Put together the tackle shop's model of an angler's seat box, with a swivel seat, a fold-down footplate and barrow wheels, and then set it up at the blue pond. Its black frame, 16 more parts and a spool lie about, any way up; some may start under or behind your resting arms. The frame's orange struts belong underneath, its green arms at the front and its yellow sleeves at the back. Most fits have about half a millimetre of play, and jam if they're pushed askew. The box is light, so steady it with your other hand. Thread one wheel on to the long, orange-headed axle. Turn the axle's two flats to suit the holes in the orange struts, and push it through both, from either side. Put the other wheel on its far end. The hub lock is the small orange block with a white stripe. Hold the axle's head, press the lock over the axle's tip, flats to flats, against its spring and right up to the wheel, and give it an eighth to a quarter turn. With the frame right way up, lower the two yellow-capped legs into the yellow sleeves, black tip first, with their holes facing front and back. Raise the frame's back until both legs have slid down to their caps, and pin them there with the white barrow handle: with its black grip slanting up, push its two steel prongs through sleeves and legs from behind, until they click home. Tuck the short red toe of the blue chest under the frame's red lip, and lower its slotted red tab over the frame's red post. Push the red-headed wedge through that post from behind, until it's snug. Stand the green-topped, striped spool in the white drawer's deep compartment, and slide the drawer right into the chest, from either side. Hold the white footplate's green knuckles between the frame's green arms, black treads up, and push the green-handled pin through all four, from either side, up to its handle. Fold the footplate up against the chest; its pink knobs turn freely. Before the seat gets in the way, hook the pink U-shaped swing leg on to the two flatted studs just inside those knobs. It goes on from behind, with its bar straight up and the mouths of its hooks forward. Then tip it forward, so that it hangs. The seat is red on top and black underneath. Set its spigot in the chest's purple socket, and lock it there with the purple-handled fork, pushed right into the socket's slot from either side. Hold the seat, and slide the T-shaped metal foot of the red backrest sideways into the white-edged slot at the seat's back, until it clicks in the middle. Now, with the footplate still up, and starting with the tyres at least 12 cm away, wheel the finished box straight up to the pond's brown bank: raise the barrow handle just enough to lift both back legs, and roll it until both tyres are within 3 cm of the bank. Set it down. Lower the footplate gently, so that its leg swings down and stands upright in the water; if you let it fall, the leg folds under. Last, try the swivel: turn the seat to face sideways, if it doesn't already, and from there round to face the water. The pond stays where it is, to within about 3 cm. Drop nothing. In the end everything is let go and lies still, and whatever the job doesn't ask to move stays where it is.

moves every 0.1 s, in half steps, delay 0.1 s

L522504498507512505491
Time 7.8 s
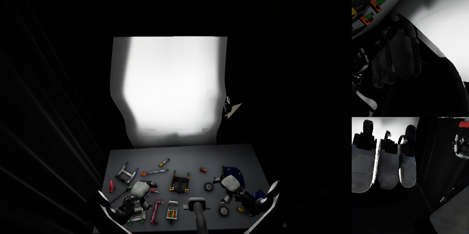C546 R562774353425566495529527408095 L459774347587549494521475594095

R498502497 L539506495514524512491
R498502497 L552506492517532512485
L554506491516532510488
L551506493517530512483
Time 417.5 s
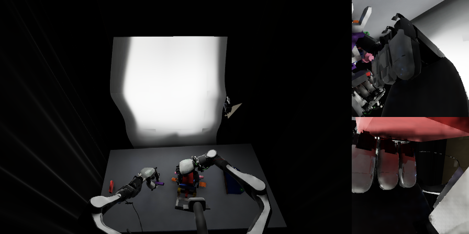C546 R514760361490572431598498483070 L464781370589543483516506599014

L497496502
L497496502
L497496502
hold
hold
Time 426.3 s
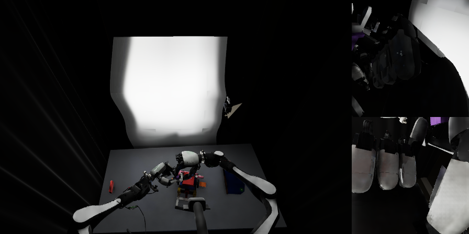C546 R502726356451552430583551479031 L495736358596479480521504598014

R491512492
R489510493
R493506495
R498502497
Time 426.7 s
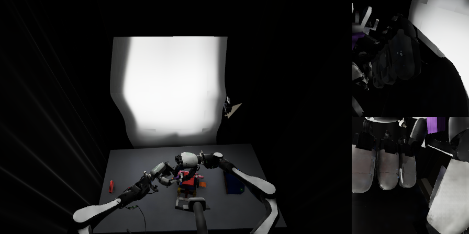C546 R501728355451552430583551479031 L495736358596479480521504598014

hold
hold
R499500498498500501471
R499500498498500501471
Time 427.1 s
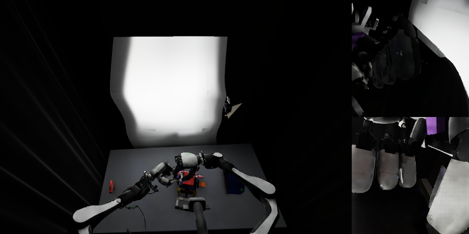C546 R501728355451552430583551478025 L495736358596479480521504598014

R499502498500500500484
R500502500500500500493
R499500498500500500493
R499500498500500500493
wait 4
L500500500498500501521
L500500500500498500521
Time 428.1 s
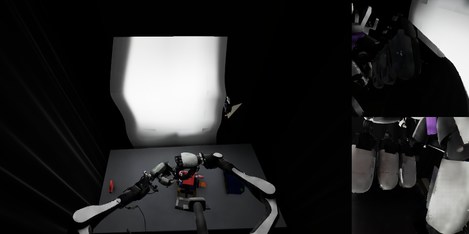C546 R501728355450551430583551478012 L495736358596479480521504598014

L500500500500498500517
L500500497500500500510
L500502497498502501507
L502502499500500500506
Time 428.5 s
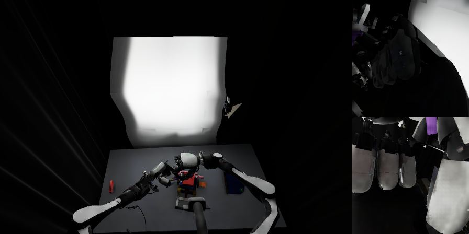C546 R501728354450551430583551478012 L496736358596478480521504598023

L500502500501500502506
L498500501500500500505
L500500500500500500505
L500500500500500500505
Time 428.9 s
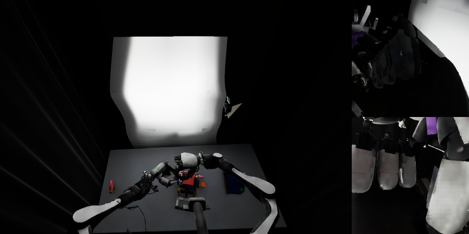C546 R501728354450551430583551478012 L496736358596479480521504598024

L500500500500500500505
L500500500500500500505
L484484505
L467470510
L454462516
L448462518505496506500
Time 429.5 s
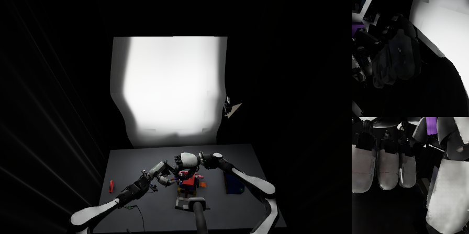C546 R501728354450551430583551478012 L495733357595477479523506597024

R504472502495506504493 L466480512505498506500
R505442503491512507493 L484494505
R515444503482522509493 L494502502
R525466506476528509493
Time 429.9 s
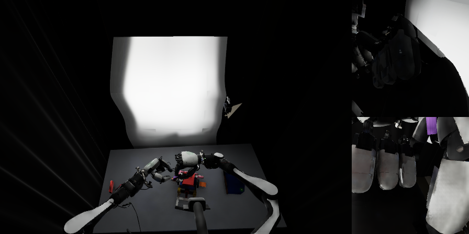C546 R501722355445546430580552471011 L487728360596479481521504598024

R535492506471528502493
R539504505470528498493
R538504503472528500493
R538504503472528500493
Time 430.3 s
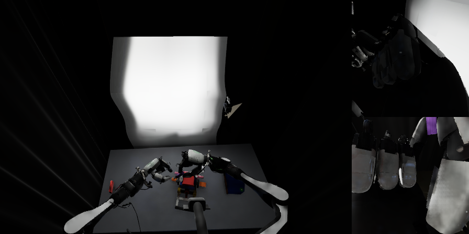C546 R506719356431531434571547448011 L487728360596479480521504598024

R538504503469528499493
R538504503469528499493
R537504501473524498493 L513524487504506502500
R534504501476520499493 L524550476509512505500
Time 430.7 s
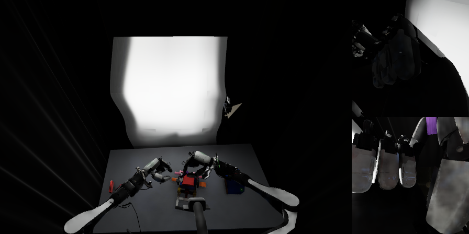C546 R512719357420517443559535428011 L487729360596480480521503598024

R527502502480518501493 L529554475507514505500
R527502502480518501493 L531554475507512502500
R528502500477518500493 L529558475511510501500
R527502502480516501493 L525552477507508499500
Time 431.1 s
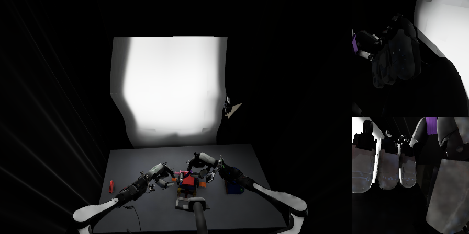C546 R517719357413508451550524417011 L492739355595486471529498596024

R527502502480518501493 L529552475509506498500
R530502502478520502493 L530556476513504497500
R526502500480516501493 L527550476508504497500
R528502500480516501493 L529552475506502495500
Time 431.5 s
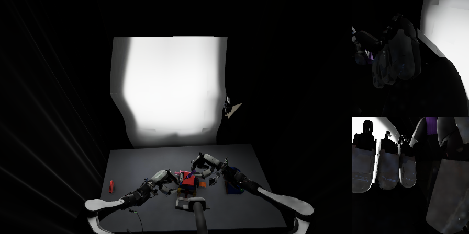C546 R522720358408501461539512409011 L497751350593489466533491594024

R531500504477520503493 L530558474511498494500
R527502502481516502493 L524550479507498492500
R531504501478518502493 L527544476502498493500
R538502503474524505493 L524542481506494495500
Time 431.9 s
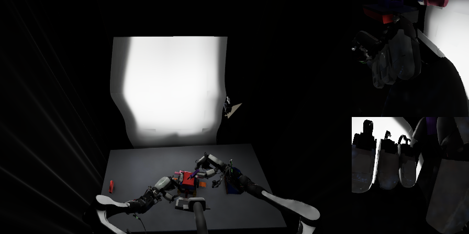C546 R527720359404494472528500404011 L501761345593489466533485593024

R542504502471526505493 L516526488505494496500
R545506502471526505493 L508510494
R542510502471526505493
R542514502471526505493 L500498503
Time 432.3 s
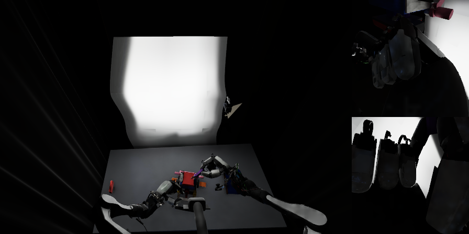C546 R534720360402485491512482402011 L504766343594488468530483594024

R540518502471526505493
R538522500471526505493
R534528501469524506493
R530532499469524506493
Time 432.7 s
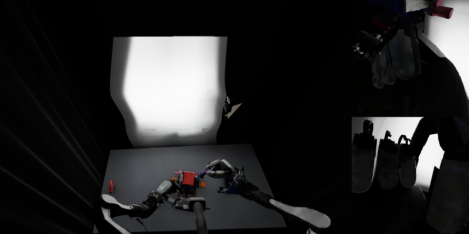C546 R542723362403480513496463407011 L504765343594488468530482594024

R524538499471522508493
R518540496469522509493
R513544497470522511493
R510542497470522514493
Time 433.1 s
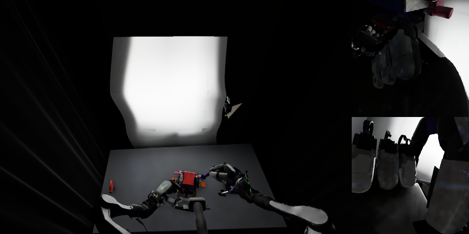C546 R547730362408478533484445418011 L504765343594488468530482594024

R503548495470520516493
R501548494471520515493
R498548494471522515493
R496546495471522518493
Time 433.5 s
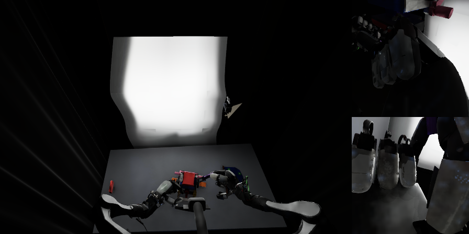C546 R549738363417477551479428434011 L504765343594488468530482594024

R495546494471520518493
R497548492472520517493
R499548496472522517493
R499548498472522517493
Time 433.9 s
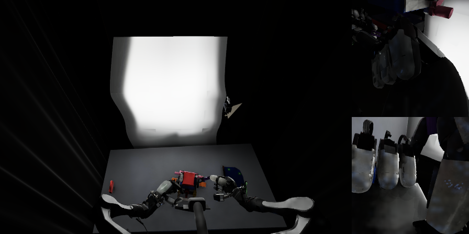C546 R550747363430479568478415452011 L504765343594488468530482594024

R499548498474522518493
R498546497474522518493
R496548495472522517493
R497546500474522518493
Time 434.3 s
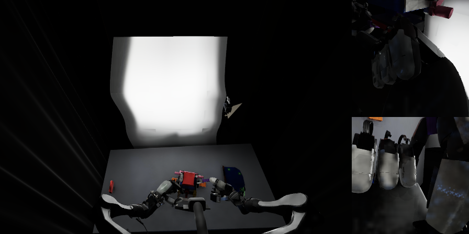C546 R550754362443484580483407469011 L504765343594488468530482594024

R497544500475522520493
R497546500474522518493
R493544501474520518493
R487538503479516519493
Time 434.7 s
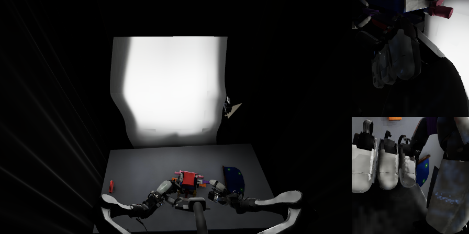C546 R551763362458494591490401489011 L504765343594488468530482594024

R485526504487510516493
R480516503493504508493
R478508505
R478504505
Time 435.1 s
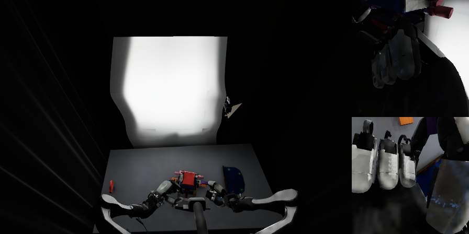C546 R549769363466500594499400500011 L504765343594488468530482594024

R480502503
R482502504
R481502505
R481502505500500503493
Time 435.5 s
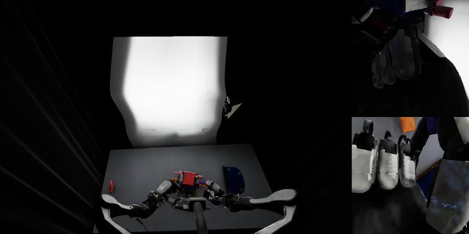C546 R546769363466500594499400500011 L504765343594488468530482594024

R487502503
R493500501
hold
hold
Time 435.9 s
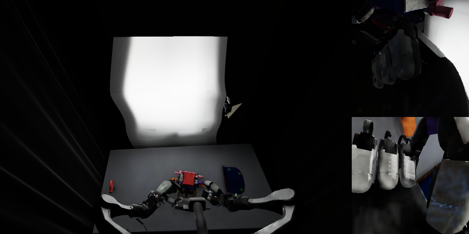C546 R544770363466500594500400500011 L504765343594488468530482594024

hold
R495498504500498500493
R489498506
R488498507
R485498504
R485500504
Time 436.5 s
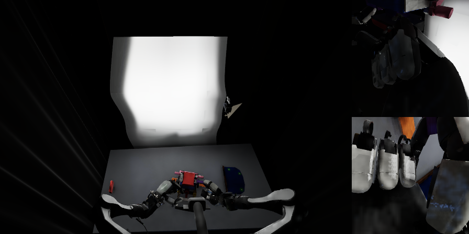C546 R542769364465500594500400500011 L504765343594488468530482594024

R486500501
R484500502
R483500501
R488500501
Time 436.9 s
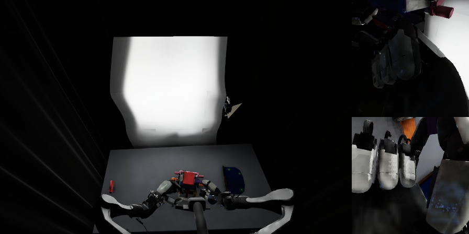C546 R540769365466500594499400500011 L504765343594488468530482594024

R493500501
hold
hold
hold
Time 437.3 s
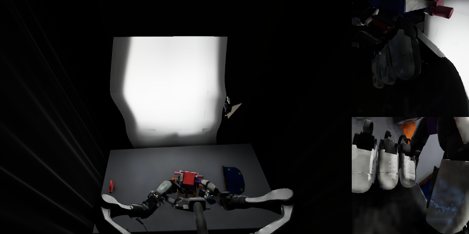C546 R539769365465500594500400500011 L504765343594488468530482594024

R494500502
R488500504
R484500502
R482500504
R481500502
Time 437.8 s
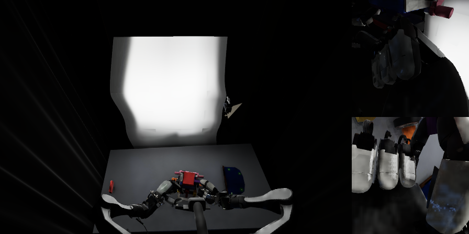C546 R537769365465500594500400500011 L504765343594488468530482594024

R482500504
R488500501
R491500502
R491498502
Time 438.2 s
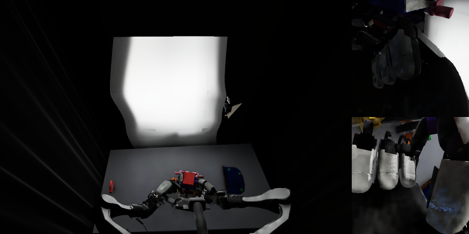C546 R535769365465500594500400500011 L504765343594488468530482594025

R490498503
R488500501
R490500500
R494500499
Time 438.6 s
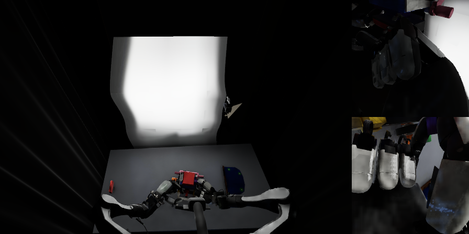C546 R534769366466501594499400500011 L504765343594488468530482594025

R494500499
R494500499
R494500499
R494500499
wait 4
R499500498500498500517
R499500498500498500517
R499500498500498500513
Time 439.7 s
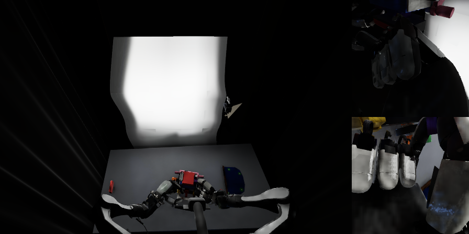C546 R533769366466500594500400500013 L504765343594488468530482594025

R503500500500500500508
R507500502500500497506
R507500502500502497505
R505500503500502500505
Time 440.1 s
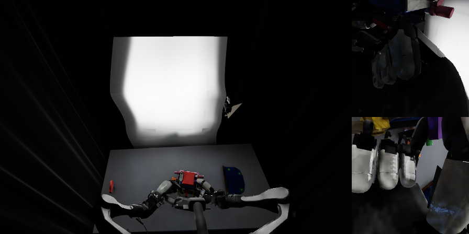C546 R532769366464500593500400500017 L504765343594488468530482594025

R504500502
hold
hold
hold
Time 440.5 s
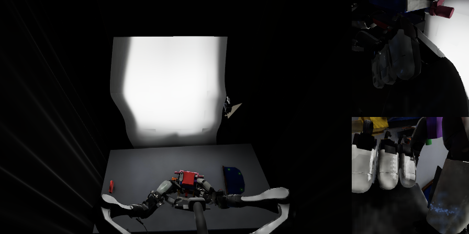C546 R532769366464500593500400500018 L504765343594488468530482594025

hold
R518500488502496496500 L475484504498496504520
R535498477502494493500 L449470510498492507520
R550498473504494492500 L431462516500488510516
R538496480506490488500 L424472517501486514526
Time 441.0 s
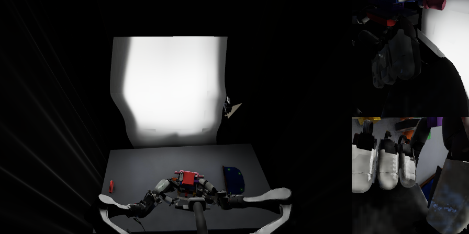C546 R537769364462499593497400498018 L498762345595491471527483595036

R523496487508484481500 L423480515500486516523
R515494493509484483500 L424484514498488517518
R512490496509486483500 L424488514498488517528
R510490497511486481500 L423494515498486520524
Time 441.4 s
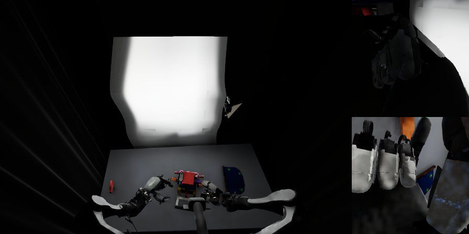C546 R541768362453499588487401492018 L484758348598500479521486597055

R509486498510486484500 L424498514498486520518
R504486499510484484521 L424496514498488520527
R503484500510486484521 L423498515498488520524
R503484500510486484518 L421498516498488520518
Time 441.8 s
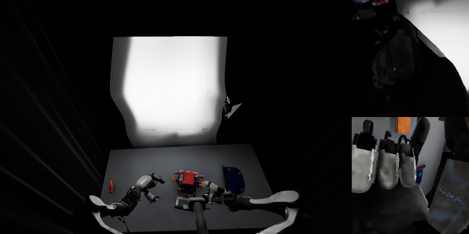C546 R542767361444500583476404484025 L471758350599511487514490598078

R500484500509484483529 L421498516498488520511
R500482500511484481526 L420498518499490521508
R501482504510488484520 L424498517499490521506
R500484503510486484530 L424500517499490521505
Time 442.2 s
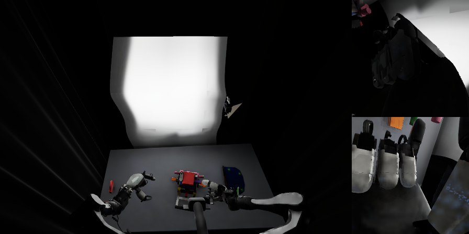C546 R542764361436502576468409476045 L458758352597522493509492599087

R498484501510484484526 L423498515496490521505
R498484501510486484519 L424498514496492521505
R500482503510486484529 L423498515497492522500
R497482502510484484525 L421498516497492522500
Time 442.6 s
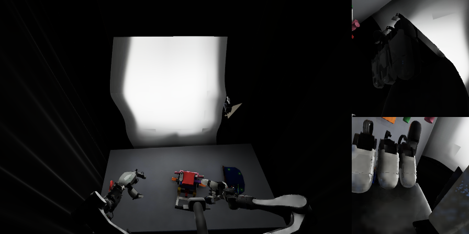C546 R542762361427506568460416465071 L442758356593536499503495600088

R497482502510486484518 L426498515496492521500
R495484504510486484511 L426498515496494521500
R494484505510484484508 L424500517497496522500
R494484505510484484506 L426500515496496524500
